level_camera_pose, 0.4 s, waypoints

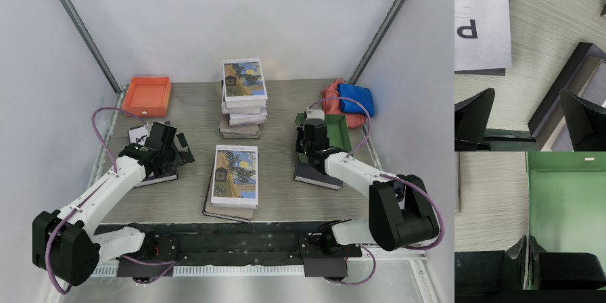R 273 760 485, 7 59 81, 100 0 -8, 2. L -185 730 376, 3 85 53, 91 -24 34, 93. Camera 853, -1 87 50, 100 2 0
R568690371507559581600500492002 L454682344503585553591476534093

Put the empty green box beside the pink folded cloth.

R567683374506554584600501493000
